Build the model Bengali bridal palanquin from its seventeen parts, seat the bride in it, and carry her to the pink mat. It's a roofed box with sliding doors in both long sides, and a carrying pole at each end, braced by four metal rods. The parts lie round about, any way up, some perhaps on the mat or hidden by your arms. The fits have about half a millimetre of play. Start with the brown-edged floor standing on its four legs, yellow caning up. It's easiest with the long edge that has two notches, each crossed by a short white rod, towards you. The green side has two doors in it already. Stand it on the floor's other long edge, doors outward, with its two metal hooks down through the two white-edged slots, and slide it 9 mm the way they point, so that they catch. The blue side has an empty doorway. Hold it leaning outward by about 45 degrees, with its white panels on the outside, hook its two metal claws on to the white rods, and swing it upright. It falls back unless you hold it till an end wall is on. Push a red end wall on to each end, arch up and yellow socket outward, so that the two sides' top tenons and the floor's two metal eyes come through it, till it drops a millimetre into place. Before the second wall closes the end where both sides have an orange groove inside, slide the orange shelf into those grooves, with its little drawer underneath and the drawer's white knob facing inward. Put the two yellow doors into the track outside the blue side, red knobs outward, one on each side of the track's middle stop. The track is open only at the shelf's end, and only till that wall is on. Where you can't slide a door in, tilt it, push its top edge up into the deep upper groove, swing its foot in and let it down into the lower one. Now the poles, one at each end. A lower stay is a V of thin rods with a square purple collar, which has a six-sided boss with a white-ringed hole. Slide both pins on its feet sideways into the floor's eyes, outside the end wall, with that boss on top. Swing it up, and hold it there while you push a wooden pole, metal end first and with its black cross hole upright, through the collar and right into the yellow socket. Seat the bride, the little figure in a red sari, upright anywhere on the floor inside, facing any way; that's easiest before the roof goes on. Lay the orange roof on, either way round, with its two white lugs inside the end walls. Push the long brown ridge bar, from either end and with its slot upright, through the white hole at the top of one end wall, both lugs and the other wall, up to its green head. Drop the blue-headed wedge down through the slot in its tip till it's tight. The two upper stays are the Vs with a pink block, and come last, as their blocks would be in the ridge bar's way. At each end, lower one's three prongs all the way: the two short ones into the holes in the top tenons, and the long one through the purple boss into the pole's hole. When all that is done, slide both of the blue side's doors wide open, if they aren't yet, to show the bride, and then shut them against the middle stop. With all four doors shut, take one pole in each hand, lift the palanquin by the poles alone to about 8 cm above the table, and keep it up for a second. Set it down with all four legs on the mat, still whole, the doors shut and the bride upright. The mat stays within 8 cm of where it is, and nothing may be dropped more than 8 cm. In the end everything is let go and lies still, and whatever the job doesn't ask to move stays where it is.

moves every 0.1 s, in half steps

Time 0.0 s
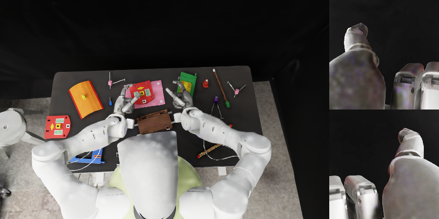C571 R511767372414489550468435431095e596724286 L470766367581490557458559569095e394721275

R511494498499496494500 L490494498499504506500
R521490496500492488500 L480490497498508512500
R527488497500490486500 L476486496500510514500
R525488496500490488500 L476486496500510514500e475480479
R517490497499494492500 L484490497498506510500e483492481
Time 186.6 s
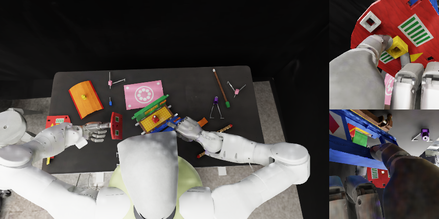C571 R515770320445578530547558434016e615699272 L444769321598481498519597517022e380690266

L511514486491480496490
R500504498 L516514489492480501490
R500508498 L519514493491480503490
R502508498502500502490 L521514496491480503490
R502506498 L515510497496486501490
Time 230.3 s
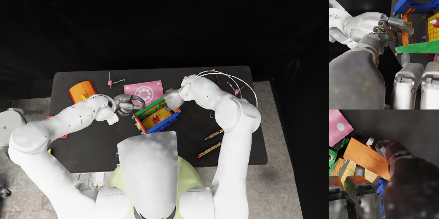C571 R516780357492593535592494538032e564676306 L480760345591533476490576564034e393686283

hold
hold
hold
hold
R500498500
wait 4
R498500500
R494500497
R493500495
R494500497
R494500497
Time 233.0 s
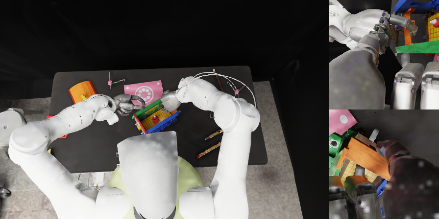C571 R513779355492593535592494538032e563675306 L480760345591533476490576564034e393686283

R493500495
R495500495
hold
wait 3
R496500499
R494500497
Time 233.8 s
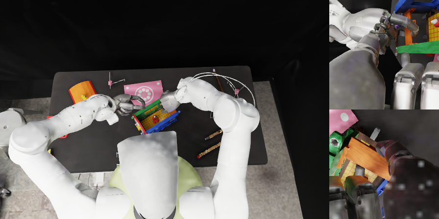C571 R511779354492593535592494538032e563675306 L480760345591533476490576564034e393686283

R495500495
R494500497
hold
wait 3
R498500498
R495500495
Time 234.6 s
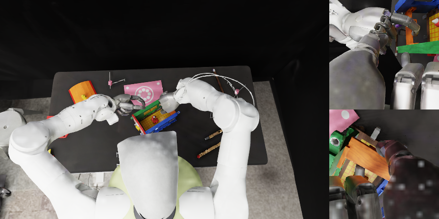C571 R511779354492593535592494538032e562675306 L480760345591533476490576564034e393686283

R493500495
R494500497
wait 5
R500498500
hold
hold
hold
hold
R502500500500498500514
R502500500500498500509
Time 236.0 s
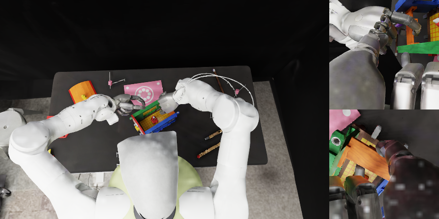C571 R509779353492593534592494539034e562674306 L480760345591533476490576564034e393686283

R500500500500500500509
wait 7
R498500498
R496500497
R494500497
R494500497
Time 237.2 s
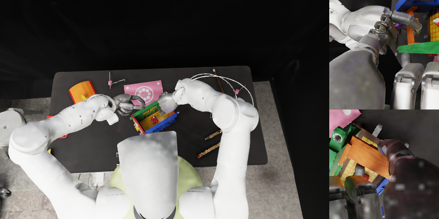C571 R509779352492594534592494539036e562674306 L480760345591533476490576564034e393686283

R494500497
R495500495
R493500495
R494500497
R494500497
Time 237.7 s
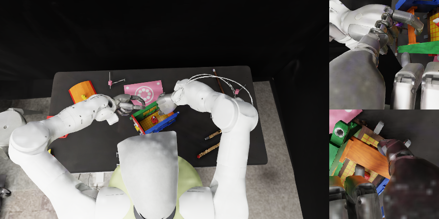C571 R508779351492594534592494539036e561674306 L480760345591533476490576564034e393686283

R494500497
R492500497
R494500497
hold
hold
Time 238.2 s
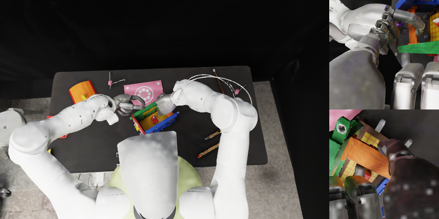C571 R507779351492593535592494538036e561673306 L480760345591533476490576564034e393686283

hold
hold
R492480499
R486462500
R481450491498498498500
R480446478496498497500
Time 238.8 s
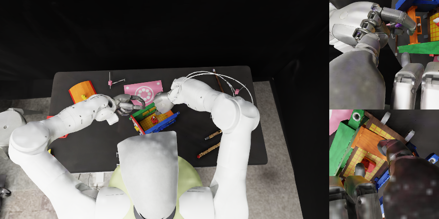C571 R503771349492594533592494539036e560669304 L480760345591533476490576564034e393686283

R490462476496500499540
R500482476494500499540
R505490474494500497524
R504488476494500497507
R504488476
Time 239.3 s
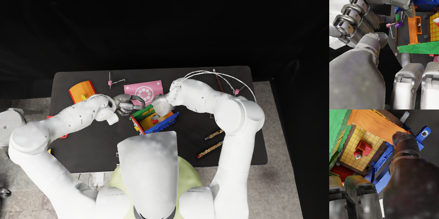C571 R503766342493596528592495540078e561663302 L480760345591533476490576564034e393686283

R504488476496500497500
R506488477494500497500
R503492482
R503494482496498499508
R504496476494498499508e491484492
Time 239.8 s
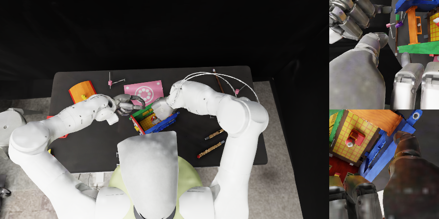C571 R504764336494597524591495541084e562660300 L480760345591533476490576564034e393686283

R505496472494500499505e489482492
R505494472494500497500
R505494474494500497500
R505496474494500497500
R505494474494500497500
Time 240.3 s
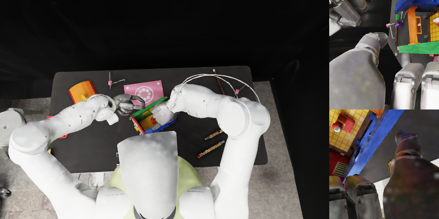C571 R504763330496598519591496541086e562656298 L480760345591533476490576564034e393686283

R503496482
R503504482496498499500
R504510478494498499500
R505510474494500499500e490496498
R505510474494500497500e490494498
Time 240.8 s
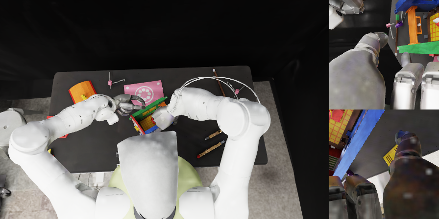C571 R505764323497599514591496542086e561655298 L480760345591533476490576564034e393686283

R503510474494498497500
R505512474
R505512474494500499500
R503508484
R502510486496500497500
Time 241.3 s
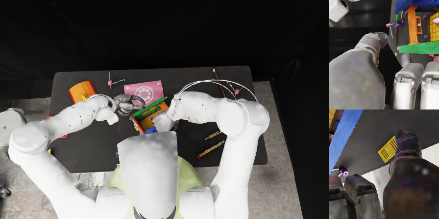C571 R506766317499599510590497543086e561656298 L480760345591533476490576564034e393686283

R503516482
R504520478496500499500
R505520481494500499500
R503520480
R503520480496498497500
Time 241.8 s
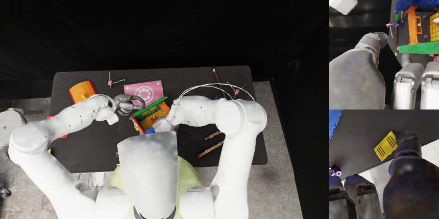C571 R506771312500600506590498543086e560658299 L480760345591533476490576564034e393686283

R503520480494498497500
R502514486
R504516487
R505520485496500497500
R503522482
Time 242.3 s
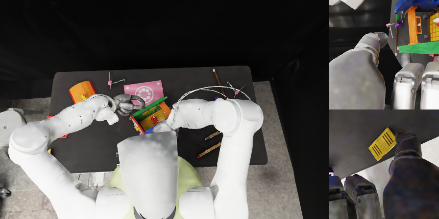C571 R507776308501600503590498543086e559661301 L480760345591533476490576564035e393686283

R503522482496500499500
R503522482496500499500
R503522482496500497500
R503522482496498497500
R502516486e509518508
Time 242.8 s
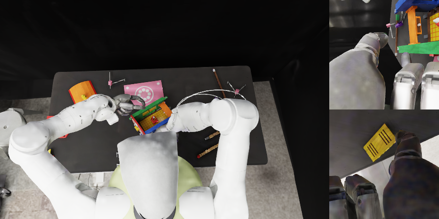C571 R508782303502600500590498544086e557665303 L480760345591533476490576564035e393686283

R504514489498500500500e513518506
R504514489
R502514490496500499500
R502514490
R502512490
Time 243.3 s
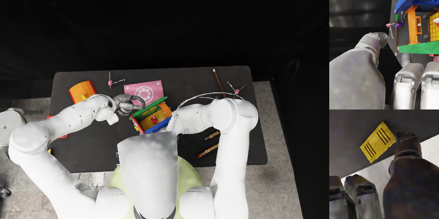C571 R508785300502600497590499544086e558668304 L480760345591533476490576564035e393686283

R501510492
R503510492498500498500
R503510492
R503508494
R503506496498500500500
